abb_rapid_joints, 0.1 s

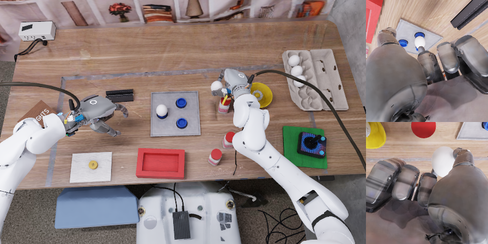R joints -38 -34 -37 -119 -47 -61 36, 599 -132 129, 16 29 -94, -86 51 1, 40, tips -53 -139 232, -50 -190 233, -19 -137 131, 1 -142 128, 18 -151 119. L joints 58 66 3 -108 12 -26 -32, 460 218 156, -6 -16 -98, 95 -31 0, 54, tips -84 133 223, -84 198 223, -42 139 132, -21 145 131, -2 149 119. Camera 102 24 1036, 37 -2 -93, -6 -100 0
T_ROB_R: MoveAbsJ [-37.8,-34.1,-37.2,-119.2,-46.7,-60.7,35.5], vmax, fine, tool0;
T_ROB_R: g_MoveTo 40.4;
T_ROB_R: Set_thumb [-52.7,-138.5,232.4];
T_ROB_R: Set_index [-50.2,-190.1,233.1];
T_ROB_R: Set_middle [-19.0,-137.4,131.2];
T_ROB_R: Set_ring [0.7,-142.0,128.3];
T_ROB_R: Set_little [18.1,-150.6,119.0];
T_ROB_L: MoveAbsJ [58.4,65.8,3.4,-108.0,11.8,-26.2,-32.1], vmax, fine, tool0;
T_ROB_L: g_MoveTo 53.6;
T_ROB_L: Set_thumb [-84.1,133.0,222.7];
T_ROB_L: Set_index [-84.3,198.1,222.9];
T_ROB_L: Set_middle [-41.7,138.6,131.6];
T_ROB_L: Set_ring [-20.7,144.7,131.4];
T_ROB_L: Set_little [-1.7,149.2,119.3];

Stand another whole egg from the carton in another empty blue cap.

T_ROB_R: MoveAbsJ [-35.4,-29.6,-42.2,-114.7,-46.5,-56.1,33.0], vmax, fine, tool0;
T_ROB_R: g_MoveTo 31.2;
T_ROB_R: Set_index [-50.4,-190.8,233.2];
T_ROB_R: Set_middle [-19.0,-137.4,131.3];
T_ROB_L: g_MoveTo 55.8;
T_ROB_L: Set_thumb [-84.0,133.1,222.7];
T_ROB_L: Set_index [-84.1,197.6,222.9];
